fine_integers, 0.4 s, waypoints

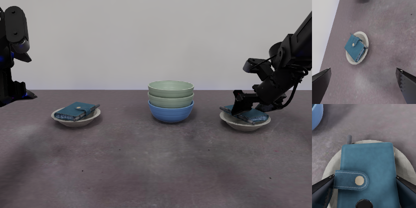R 545 -241 43, 52 42 -75, 50 -86 -14, 78. L 328 266 194, 76 -30 -58, -65 -29 -70, 87. Camera -319 -10 353, 95 2 -32, 2 -100 0
54505,-24065,4311,-26034,-6322,-9248,7807,32751,26562,19398,-19391,16584,-12442,8718

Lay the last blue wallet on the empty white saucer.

54520,-24066,3909,-26050,-6308,-9144,6893,32750,26554,19396,-19379,16574,-12453,8860
